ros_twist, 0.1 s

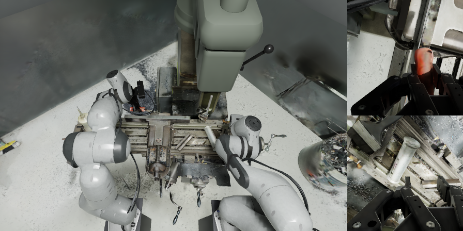R 368 -255 262, 23 9 -97, -68 73 -9, 43. L 590 260 201, 0 -27 -96, -97 -22 6, 26. Camera -86 24 1263, 51 1 -86, 3 -100 1

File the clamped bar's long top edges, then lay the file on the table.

right_twist: {linear: {x: 0.000, y: 0.000, z: 0.000}, angular: {x: 0.00, y: 0.00, z: 0.00}}
right_gripper: {position: 0.044}
left_twist: {linear: {x: -0.015, y: 0.128, z: 0.002}, angular: {x: 0.02, y: 0.46, z: 0.44}}
left_gripper: {position: 0.000}
